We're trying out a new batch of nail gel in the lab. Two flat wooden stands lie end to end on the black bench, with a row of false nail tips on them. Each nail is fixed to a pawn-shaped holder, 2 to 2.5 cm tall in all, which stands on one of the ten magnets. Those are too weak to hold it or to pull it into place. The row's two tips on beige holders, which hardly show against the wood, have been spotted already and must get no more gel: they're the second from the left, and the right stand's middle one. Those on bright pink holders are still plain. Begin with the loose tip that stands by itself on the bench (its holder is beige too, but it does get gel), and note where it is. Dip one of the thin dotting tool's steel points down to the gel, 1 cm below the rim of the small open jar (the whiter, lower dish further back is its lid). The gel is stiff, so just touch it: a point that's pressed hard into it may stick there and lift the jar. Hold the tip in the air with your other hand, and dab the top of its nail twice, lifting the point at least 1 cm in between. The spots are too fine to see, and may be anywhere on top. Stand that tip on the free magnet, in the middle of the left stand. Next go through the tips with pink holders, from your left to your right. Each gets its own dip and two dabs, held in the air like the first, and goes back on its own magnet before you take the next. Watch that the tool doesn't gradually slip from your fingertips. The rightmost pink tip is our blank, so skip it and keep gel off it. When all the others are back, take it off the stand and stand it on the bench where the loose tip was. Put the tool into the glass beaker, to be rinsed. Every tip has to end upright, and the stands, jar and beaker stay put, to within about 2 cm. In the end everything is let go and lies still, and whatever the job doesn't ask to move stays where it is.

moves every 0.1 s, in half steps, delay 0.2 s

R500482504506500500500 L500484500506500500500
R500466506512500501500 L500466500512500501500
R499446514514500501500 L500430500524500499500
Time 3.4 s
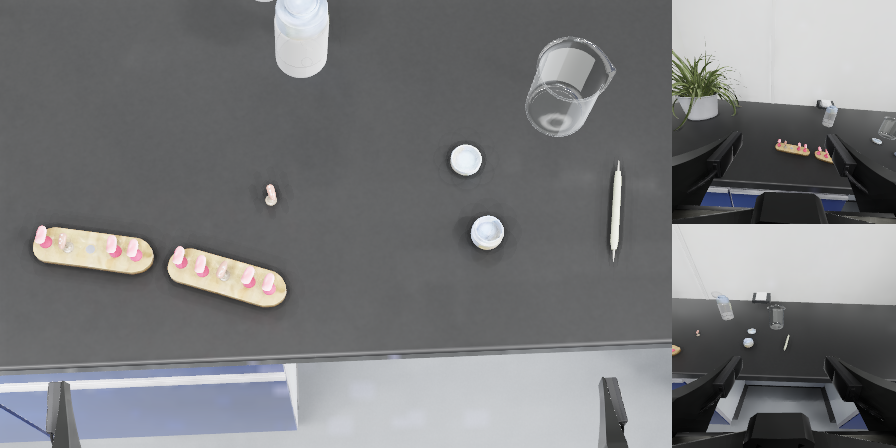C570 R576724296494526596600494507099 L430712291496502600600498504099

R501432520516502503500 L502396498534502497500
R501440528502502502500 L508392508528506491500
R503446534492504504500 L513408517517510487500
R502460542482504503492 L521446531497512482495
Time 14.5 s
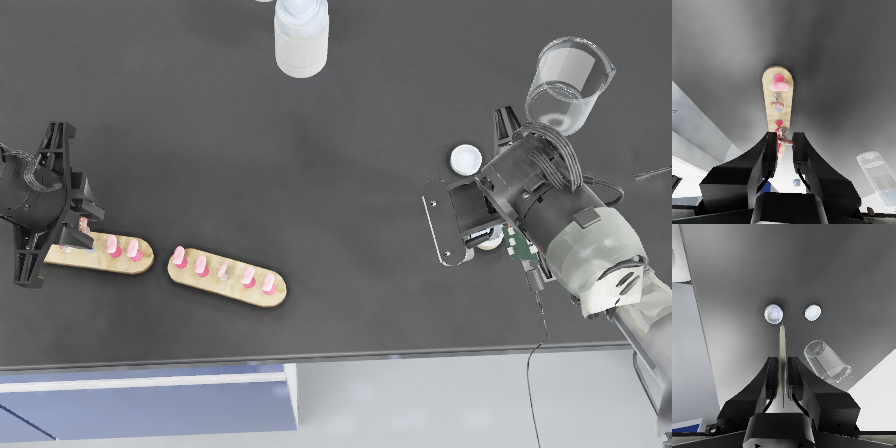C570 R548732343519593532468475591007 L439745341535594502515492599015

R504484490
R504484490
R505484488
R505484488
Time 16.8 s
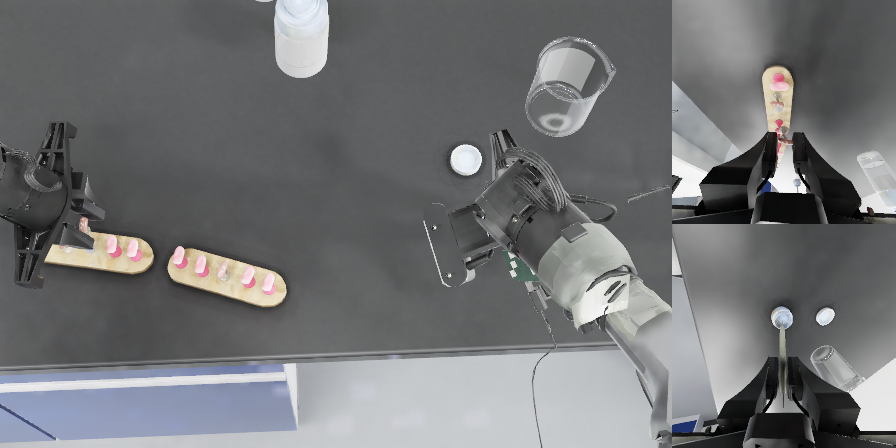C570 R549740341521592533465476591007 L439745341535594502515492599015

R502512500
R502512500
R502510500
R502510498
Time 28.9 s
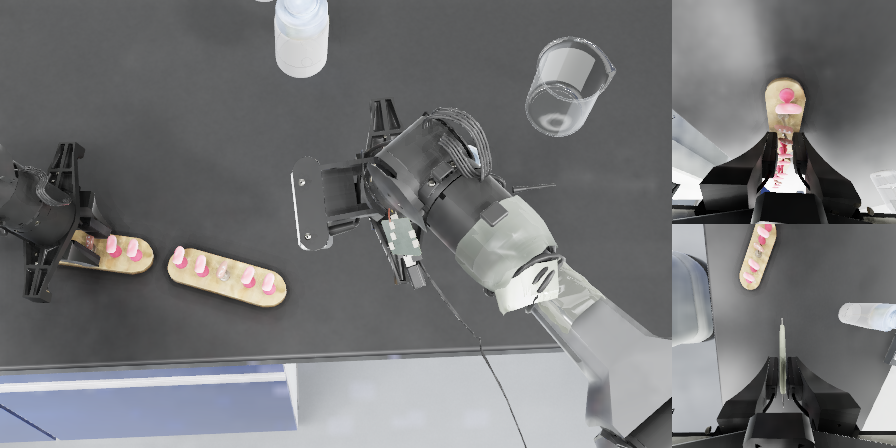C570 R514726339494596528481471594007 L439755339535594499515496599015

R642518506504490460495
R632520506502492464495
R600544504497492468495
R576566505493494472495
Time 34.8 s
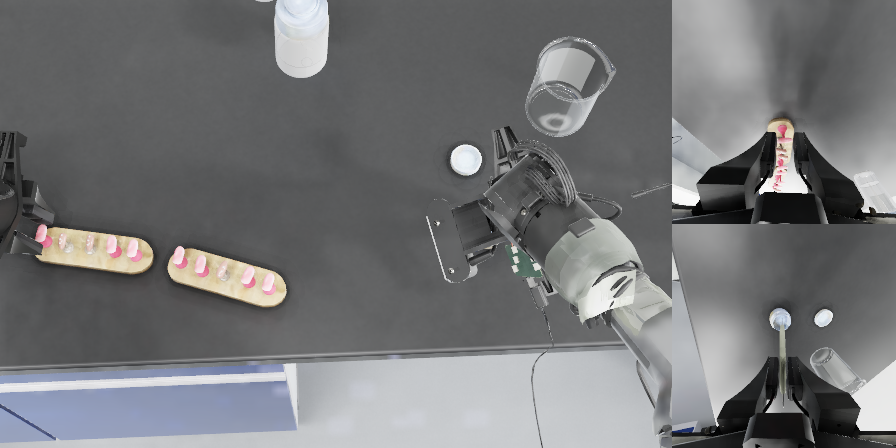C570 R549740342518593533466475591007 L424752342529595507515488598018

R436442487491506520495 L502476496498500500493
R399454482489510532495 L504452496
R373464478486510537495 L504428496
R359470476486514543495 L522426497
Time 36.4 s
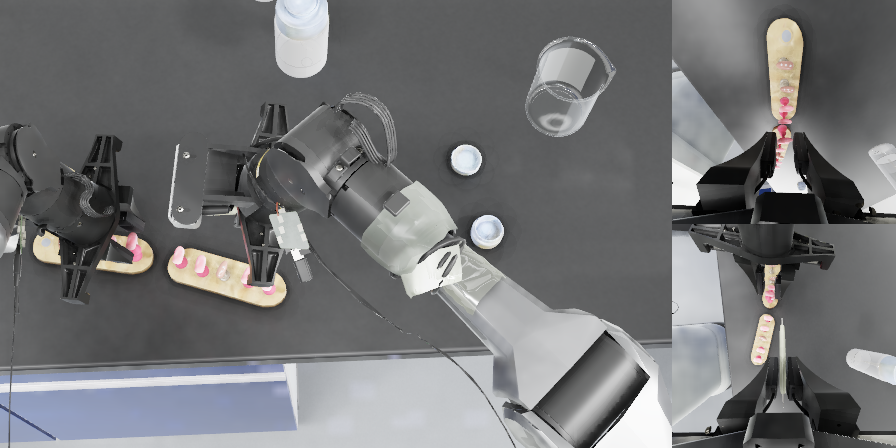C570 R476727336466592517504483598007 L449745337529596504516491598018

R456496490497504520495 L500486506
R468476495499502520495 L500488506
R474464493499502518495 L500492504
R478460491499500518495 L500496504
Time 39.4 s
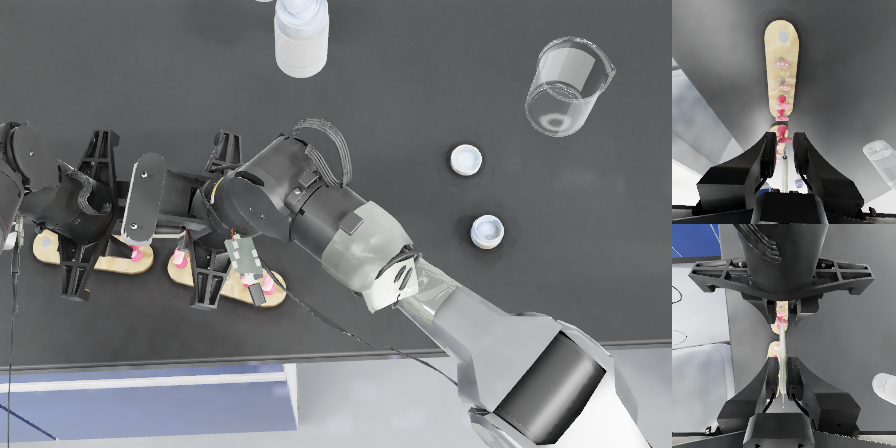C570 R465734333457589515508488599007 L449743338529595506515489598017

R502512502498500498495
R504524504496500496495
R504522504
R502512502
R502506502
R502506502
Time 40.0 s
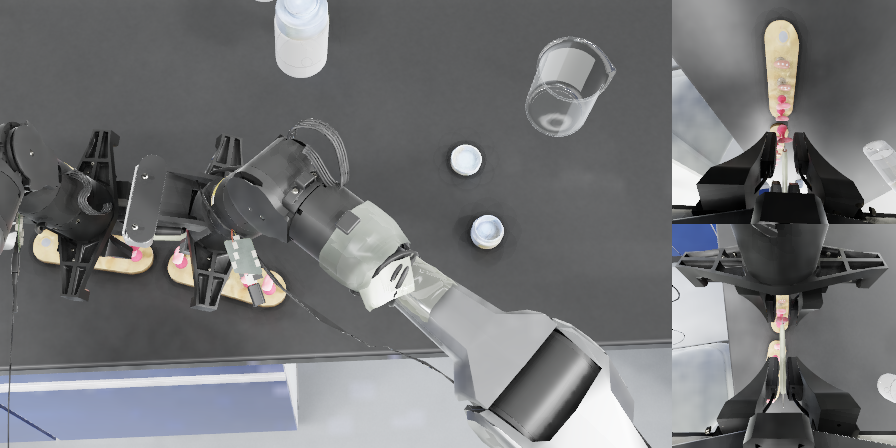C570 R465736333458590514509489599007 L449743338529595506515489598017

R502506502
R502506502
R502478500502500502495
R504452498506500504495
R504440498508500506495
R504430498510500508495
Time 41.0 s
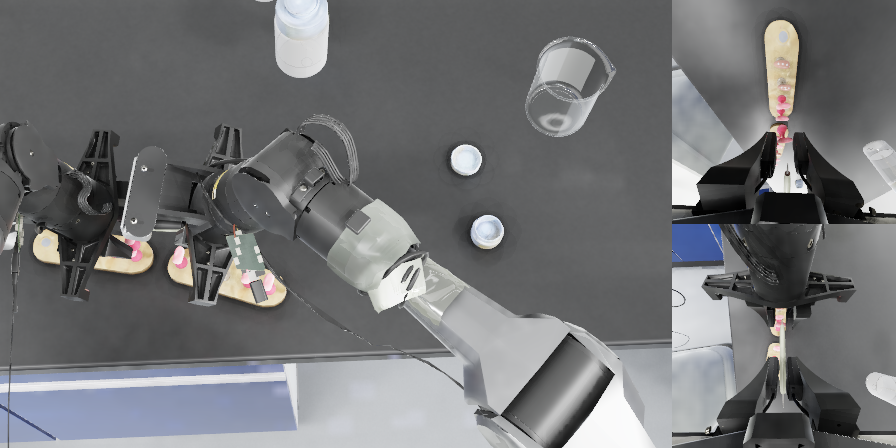C570 R465730333455588516509487599007 L449743338529595506515489598017

R502540502496500494495
R502544502494500492495
R502524502
R500508502
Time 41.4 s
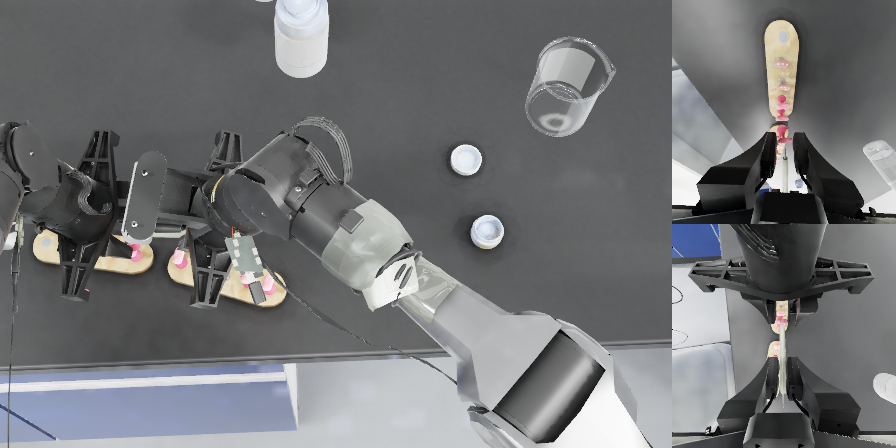C570 R465735333458590514508489599007 L449743338529595506515489598017

hold
hold
R504502500
R504502500
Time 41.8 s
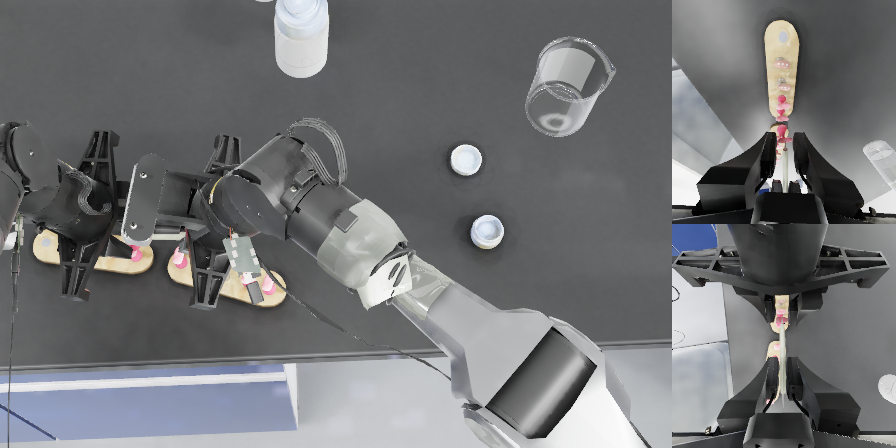C570 R464736334458590513508489599007 L449743338529595506515489598017

R506484498 L484498501
R508468498 L468496505
R516454499 L430492509500502498490
R522444501502498496495 L397488512502502496490
R556452508507496488495 L389490509
R588460512511492482495 L398496508502504496490
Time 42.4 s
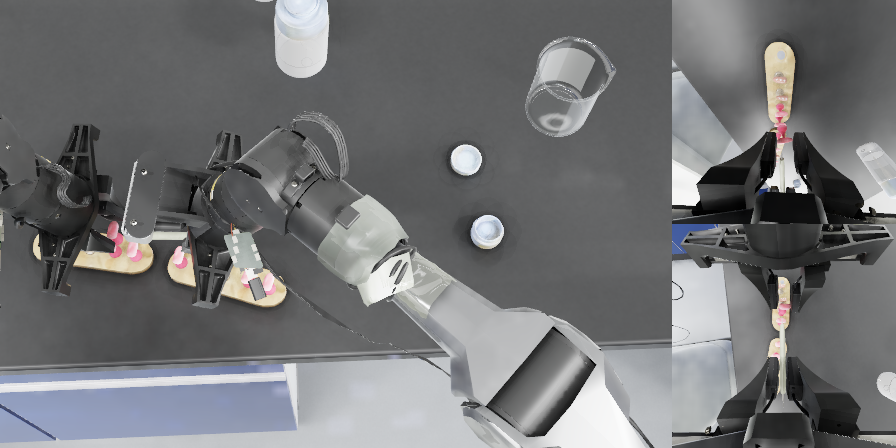C570 R466734333460591511508491599007 L443741339530595508513487598017

R621472515515488477495 L428502505502504498490
R639484516517486471495 L454504502504504498490
R645492516517484467495 L480508499
R643494520520482465495 L494508498
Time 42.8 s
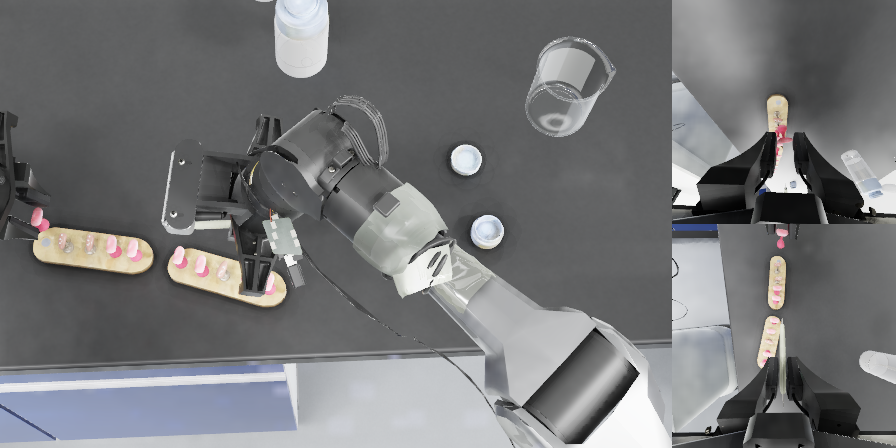C570 R480730335469594513503487599007 L426738341530595512513484598017

R643496520518482465495 L502508498
R645498518518482463495 L502510498
R647496518516482461495 L502524498496502498490
R647496518514482459495 L502540498492502498490
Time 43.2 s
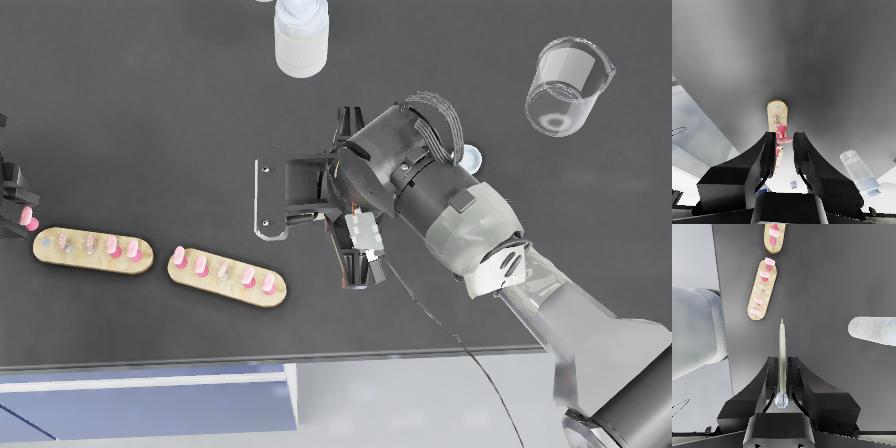C570 R500728337483597518494481598007 L424738342531594513514482597017

R649496517514482457495 L502562498492502498490
R652500515514482457495 L502576498492500498490
R640502514514484459495 L502570496494500498490
R628502514514484463495 L502556496
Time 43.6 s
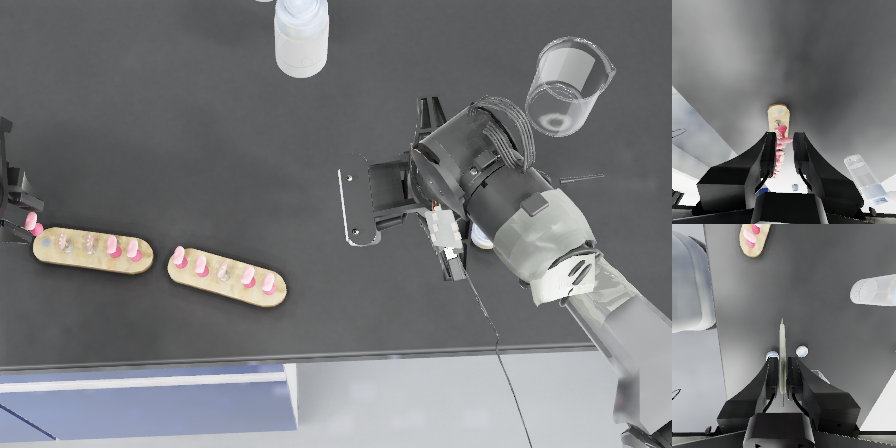C570 R526726340501597525480475595007 L424744342532594510514485598017

R598526512507486468495 L502534496
R574550509501488472495 L502520496
R544562506499492478495 L502512494
R528562505497492482495 L502510492
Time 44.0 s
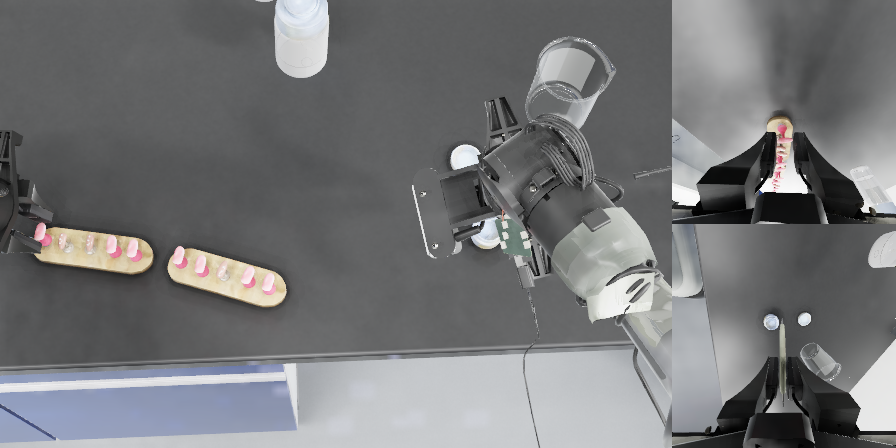C570 R543726341512594532472472592007 L424751342532594509514486598017

R518546505497494486495 L502510492
R516532503497496488495 L502508494
R516522501497498488495 L500506496
R516520501497498488495 L500504498
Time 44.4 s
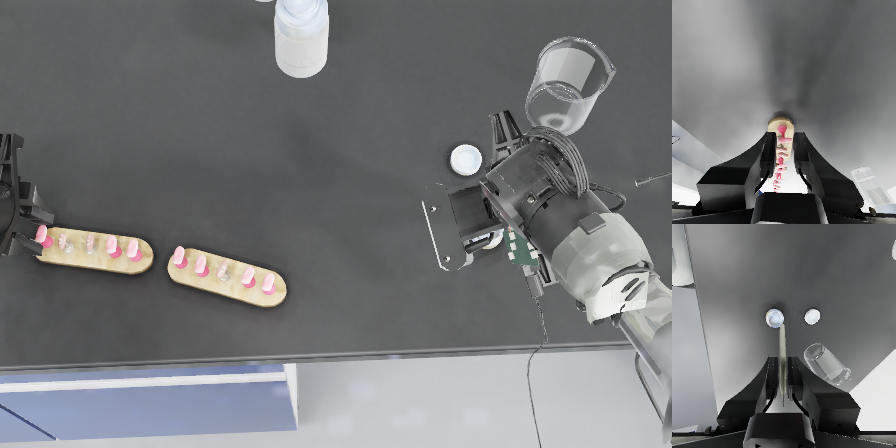C570 R546732342515593533468474591007 L424751341532594509514486598017

R516520501497498488495 L500504498
R516520501497498488495
R514516499496498490495
R508510498498498494495
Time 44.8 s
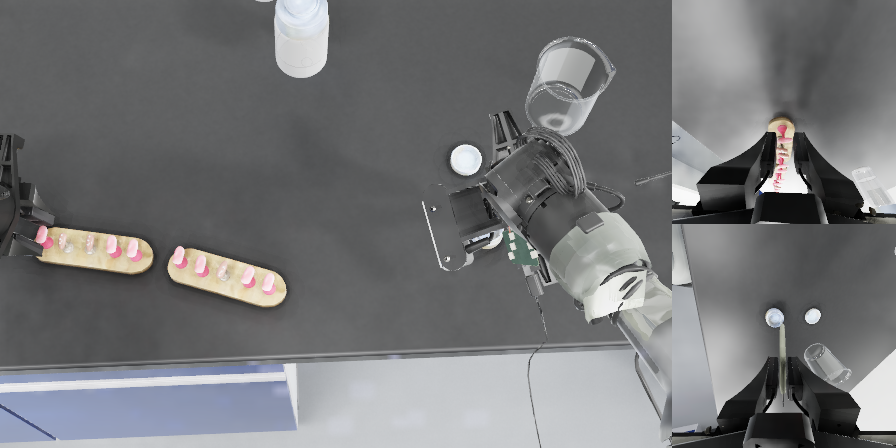C570 R547733342516593533467474591007 L424752341532594509514486598017

R504504498
hold
hold
hold
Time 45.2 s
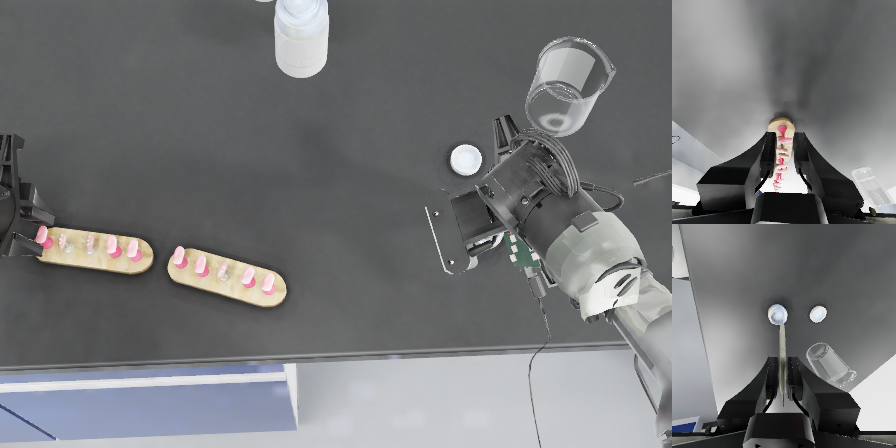C570 R548735342520593532466476591007 L424752341532594509514486598017

R500512500 L500502500500500500518
R500522502 L500502498500500500518
R498526502 L500488500500500500513
R498524502 L500466504
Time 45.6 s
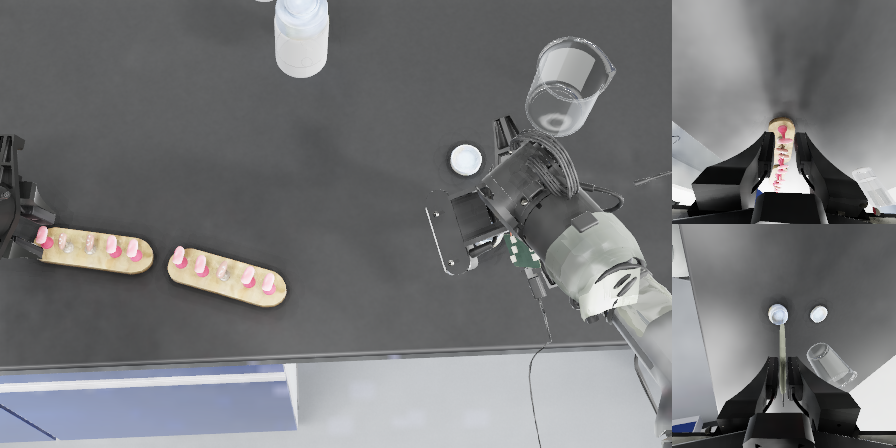C570 R549736342520593532465476591007 L424752341532594508514487598027

R498514502 L506450504
R498506502 L512440503500498500500
L542446498494494500500
L572458493488490499500
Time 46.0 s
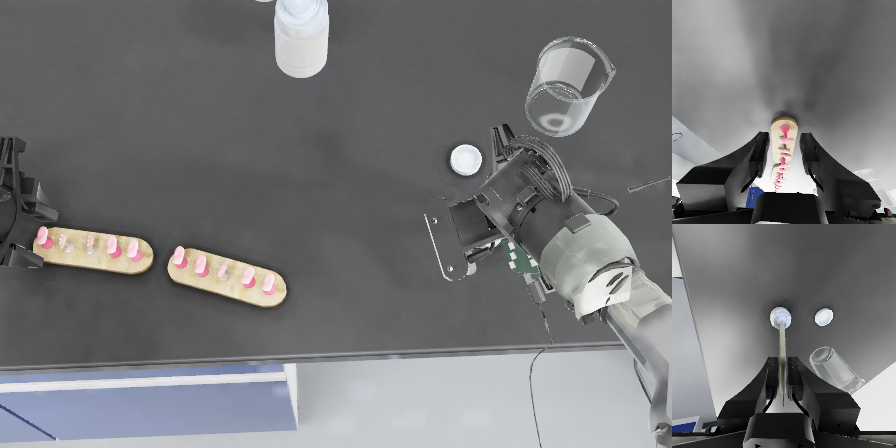C570 R549739342520593531465477591007 L425752340533594507514488598034

L589470490486488497500
L591476488484488497500
L566488491490490498500
L546500494494494498500
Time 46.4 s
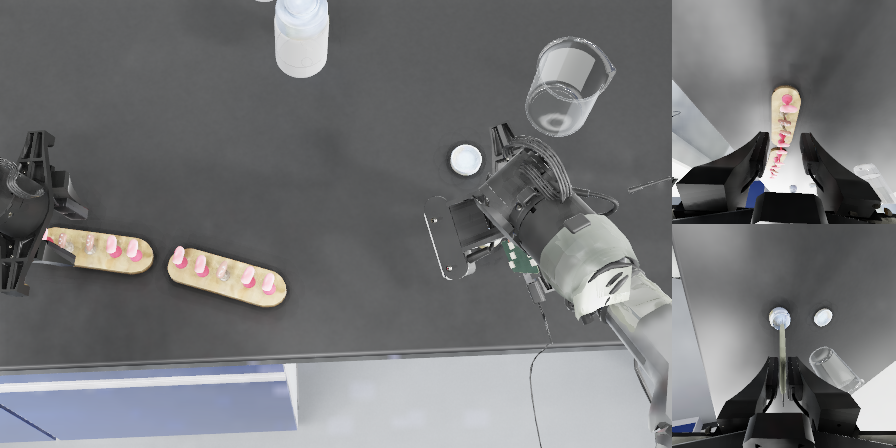C570 R549739342520593532465476591007 L435748339534594501508496600034

L524508497
L512514501
L508510502
L506504502
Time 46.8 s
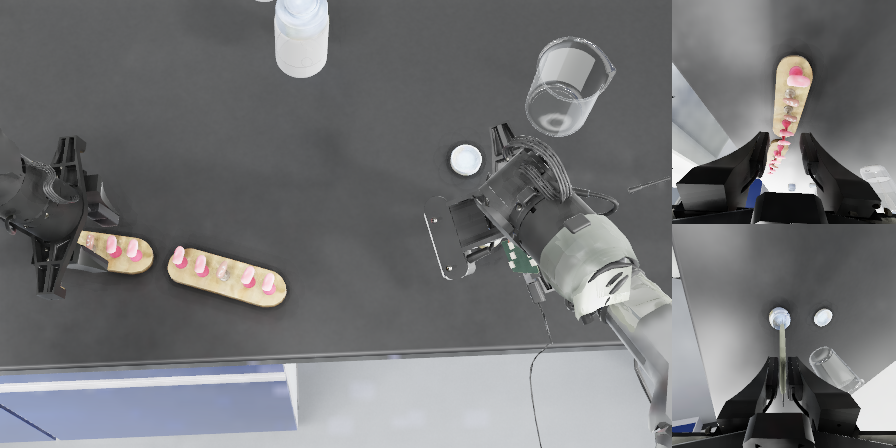C570 R549739342520593532465476591007 L442749338535594499505500600034

L506496502
L506494500
L508494500
L508494500
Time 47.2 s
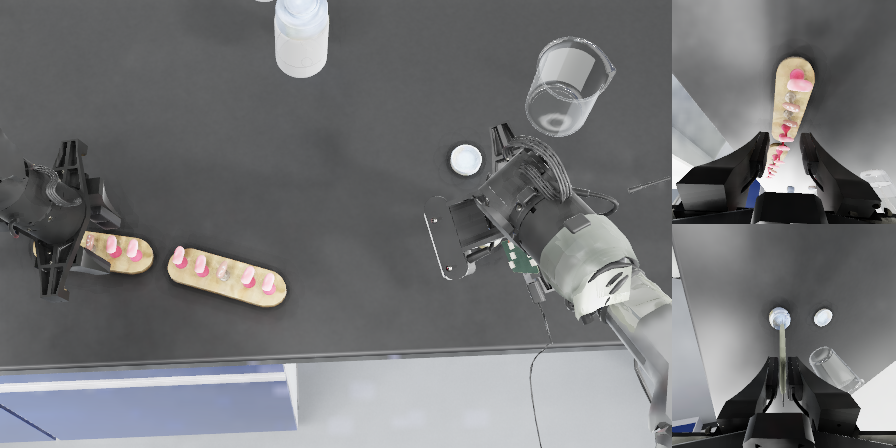C570 R549739342520593532465476591007 L442751338535594499504500600034

L506494500
L504494502
L502494502
L500494500
L500494502
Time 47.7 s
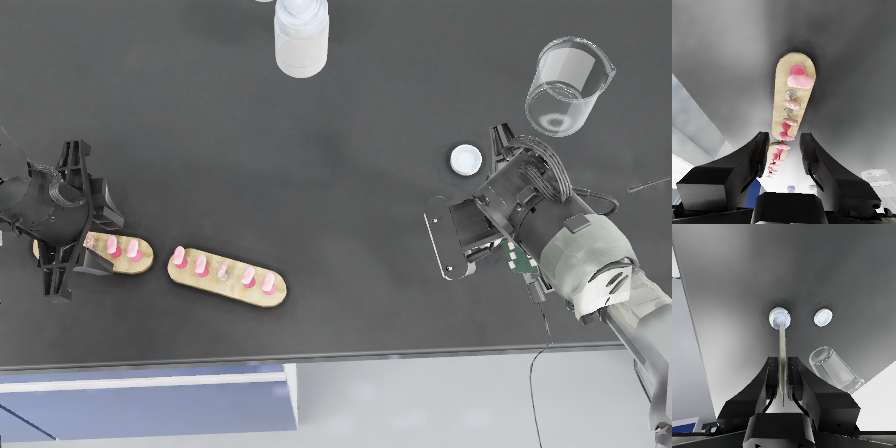C570 R549739342520593532465476591007 L443751338535594499505500600034

L500496500
L500496500
L500496500
L500496500
L500496500
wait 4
R500508498 L500506502498496500500
R502518496 L500510502500494502500
R502516498 L502514502500492502500
R500510500 L502518502500492500500
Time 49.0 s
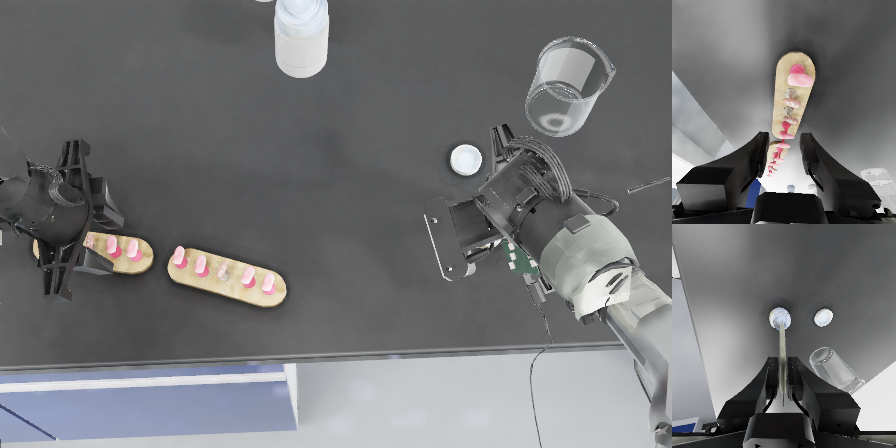C570 R549740342520593532466476591007 L443751338535594499504500600034

R500506498 L500516502
R500506498 L498514500
R500490498 L498512500
R500472500 L498512500
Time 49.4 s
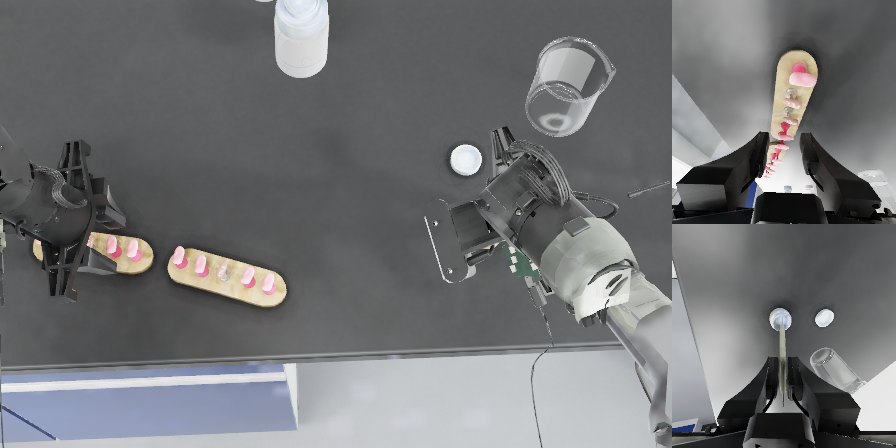C570 R549741342519593532466475591007 L443751338535594500502499600034

R498446500496500500495 L496510500500498502476
R494424502 L496510500500498502476
R458426498497500512495 L498510500498498502487
R426438493497502522495 L498508500498498502493
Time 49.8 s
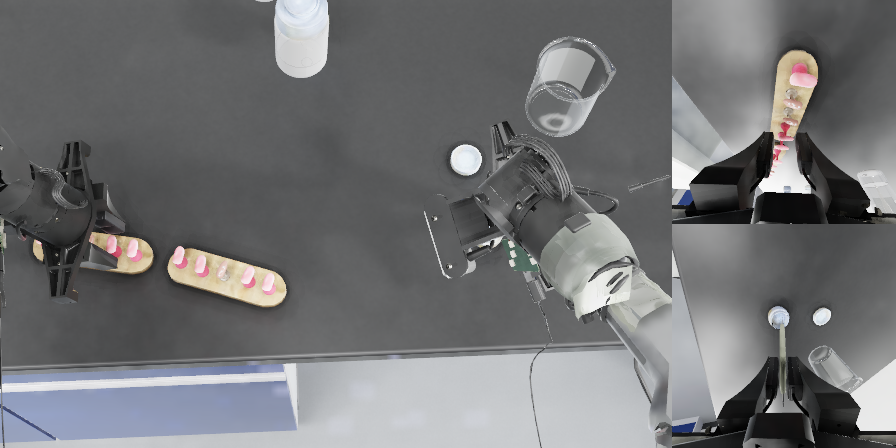C570 R549739342520593532465476591007 L443752338535594500501499600023

R388450489495502534495 L498496500500500500493
R364456488492502540495 L498486500500500500493
R352464488490502544495 L498464500502502500490
R348464485488502544495 L498444500506502500490
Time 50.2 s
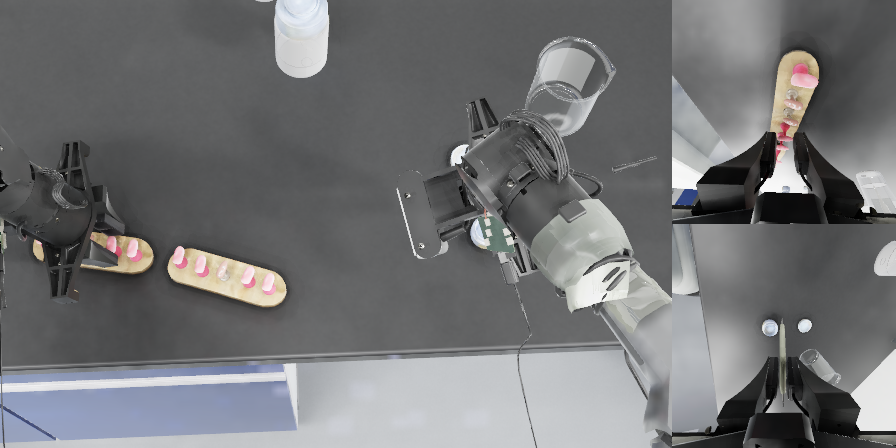C570 R537728342510595530469474592007 L443752338535594501500500600018

R346468485488504544495 L498440500506502500490
R345470483490504544495 L498448502506502500490
R343476483492504544495 L496466500
R341480483492504544495 L496478500
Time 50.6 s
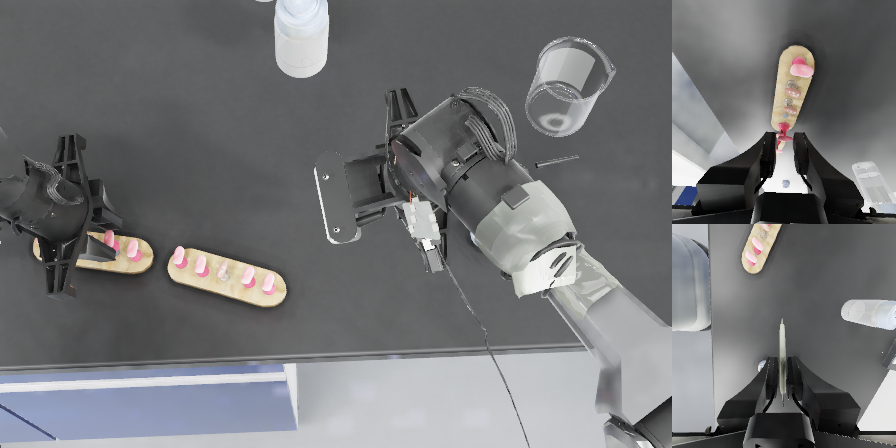C570 R514726341491596525475474593007 L444746339535594502500498600018

R337480485492504546495 L496484500
R334478487494504546495 L494484502
R336474487496504546495 L494484502
R340470487496504546495 L496486502
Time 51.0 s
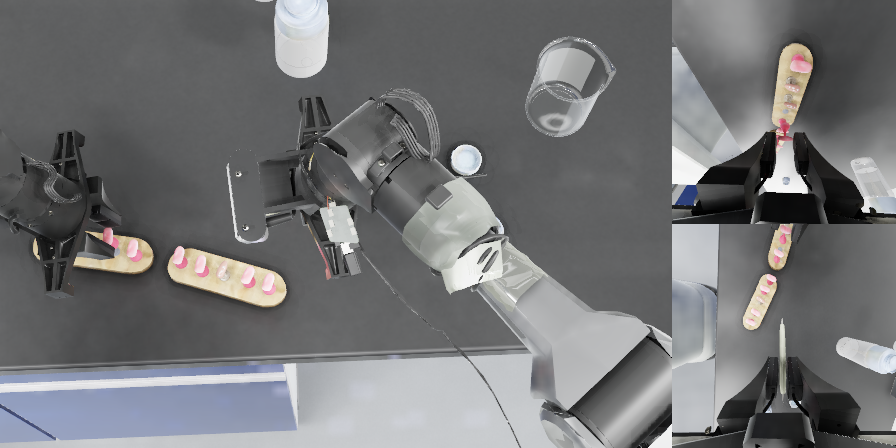C570 R491728339476595520481475595007 L444745338536593502500497600018

R364468488496502542495 L496492502
R386468489498502538495
R424470495501502530495
R448470498503502526495
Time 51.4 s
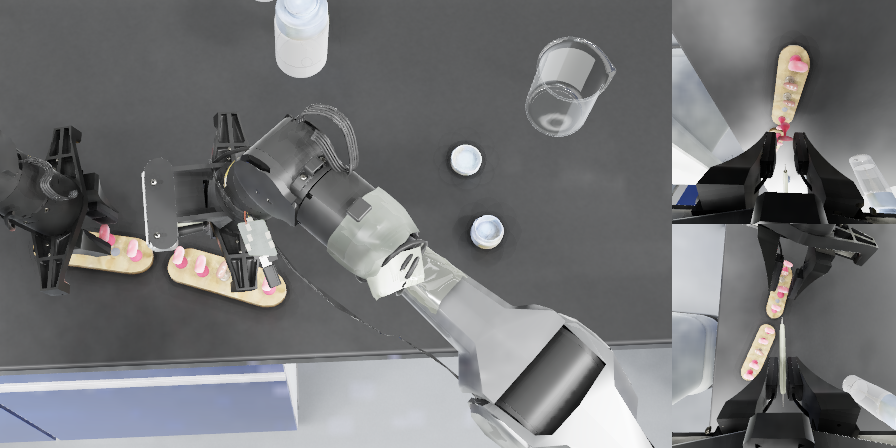C570 R471733338465592517485476596007 L443743339535594503501497600018

R464458498503502524495
R472448499503502522495
R476444497503502520495
R476442497501502520495
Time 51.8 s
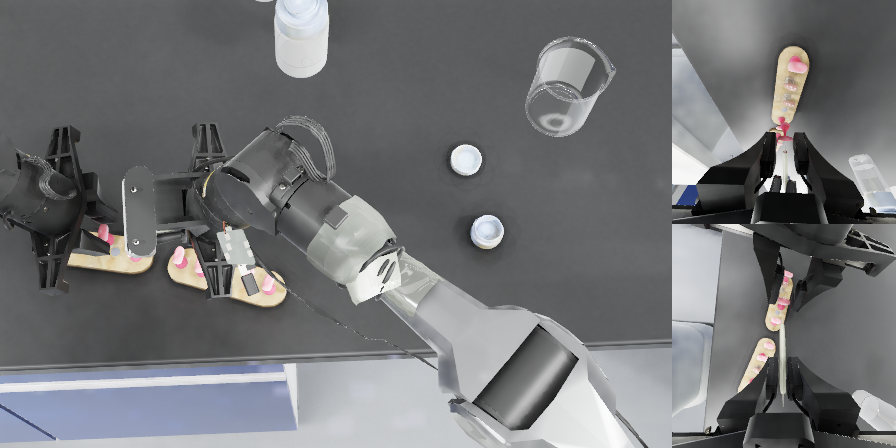C570 R464738337461590517487476596007 L443743339535594503500497600018

R476442495501500520495
R478442497503500520495
R480446499503500516495
R488456501503502512495
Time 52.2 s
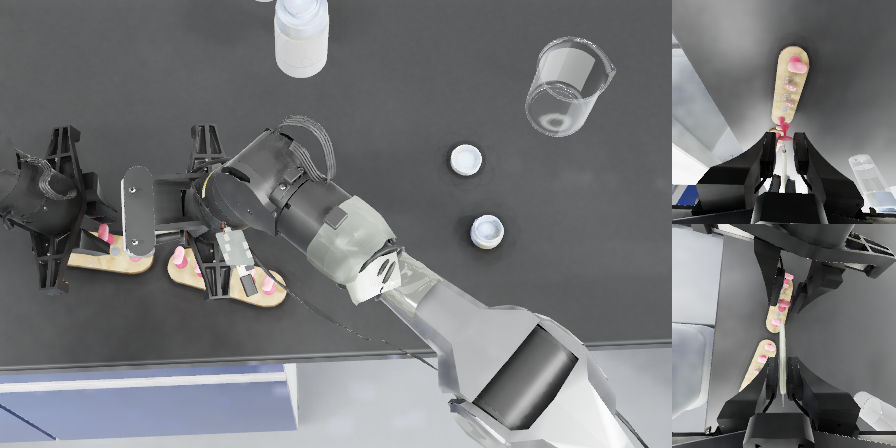C570 R463738337460590516488477596007 L443743339535594503500497600018

R494474502502500506495
R498488500
R500496502
R502500500
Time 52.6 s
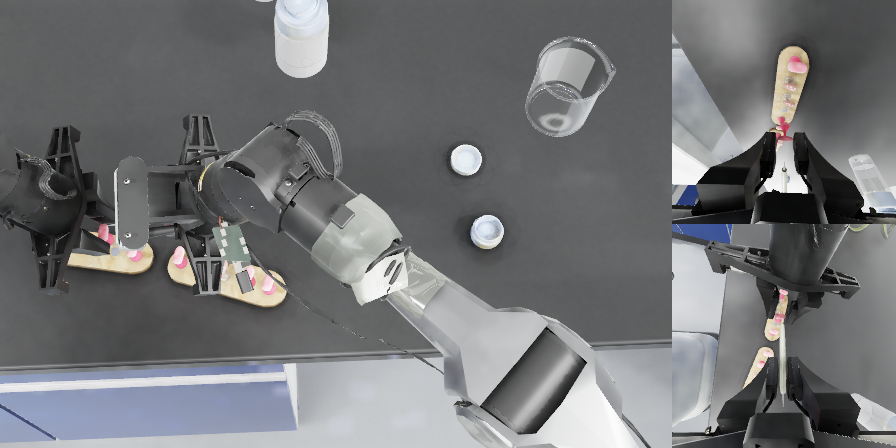C570 R461731337454587518490475596007 L443743339535594503500497600018

R502500502
R496510502
R490518502
R488528501
R484534501
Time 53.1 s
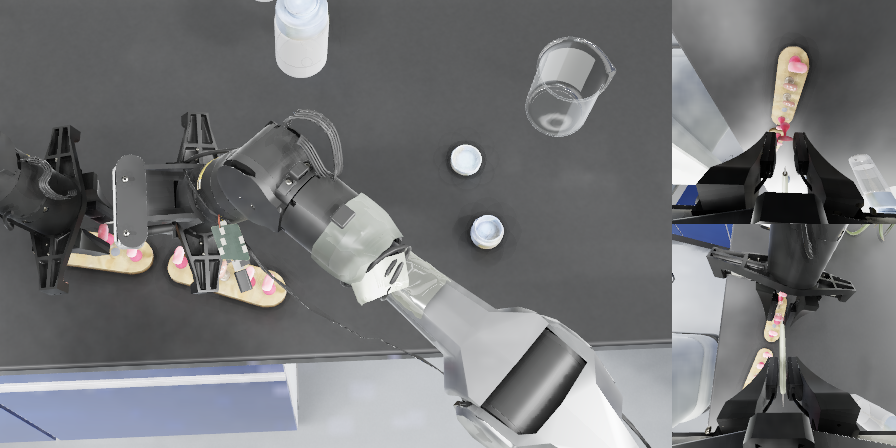C570 R460731337453586518490474596007 L443743339535594503500497600018

R486530499
R488520497
R492512498
R494508498
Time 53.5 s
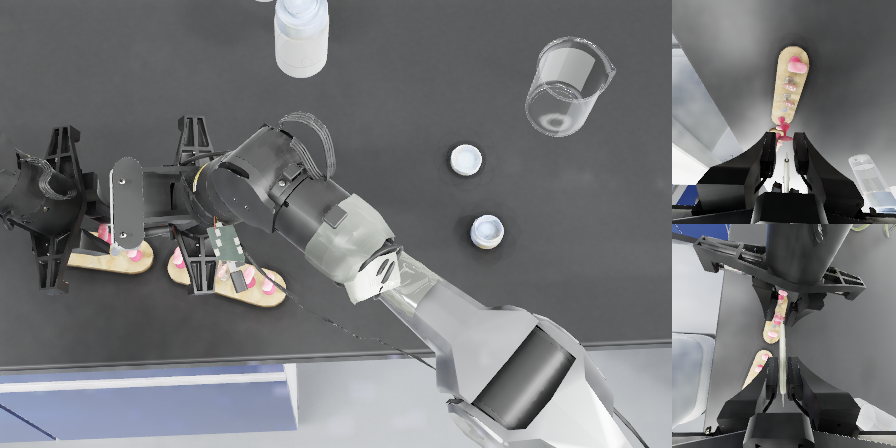C570 R459734337453587517489475596007 L443743339535594503500497600018

R494508498
R494510498
R496508498
R498506500
hold
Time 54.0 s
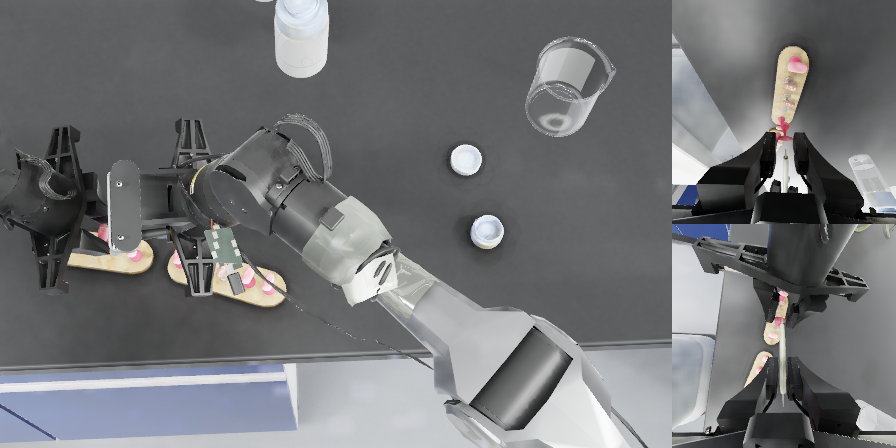C570 R458734337453587517489475596007 L443743339535594503500497600018

hold
hold
hold
hold
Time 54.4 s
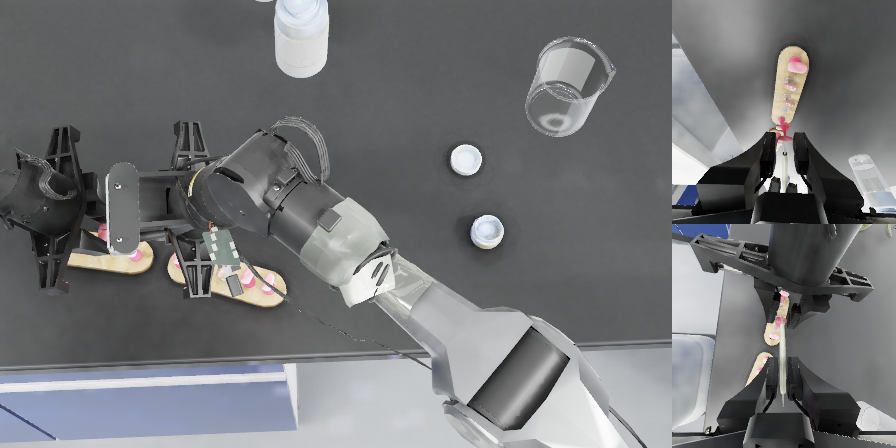C570 R458735337453587517489475596007 L443743339535594503500497600018

R502510502
R502520502498502498495 L502500500
R502522502 L502500500
R504520500 L500500498
R504514498 L500500498
R504510498
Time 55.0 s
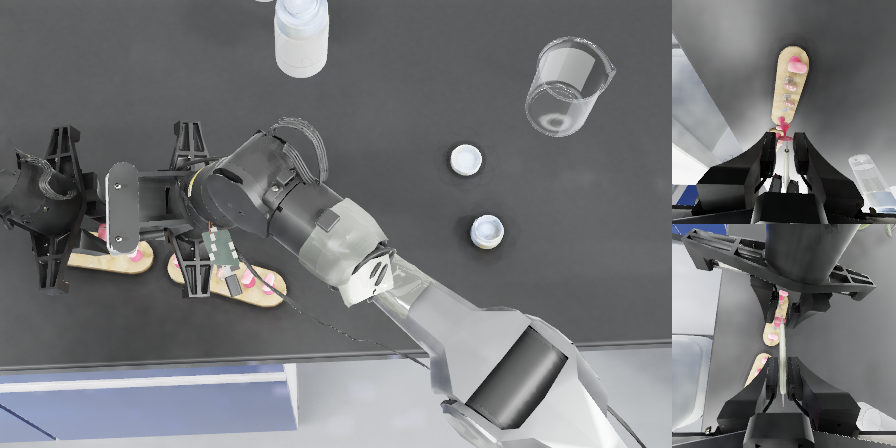C570 R458736337453587518490475596007 L443743339535594503500497600018

R504510498
R504510498
R504480498502500502495
R504452496506500504495
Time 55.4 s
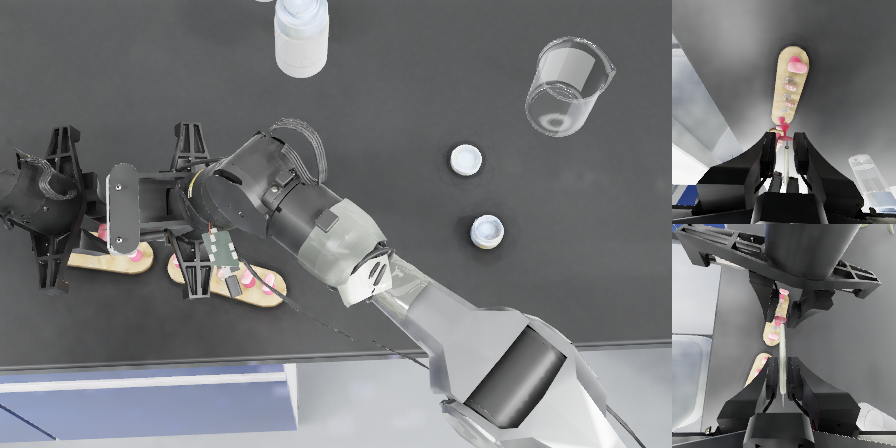C570 R458737337453587518490475596007 L443743339535594503500497600018

R504440496508498506495
R502434496508498508495
R502454496506498506495
R502476496
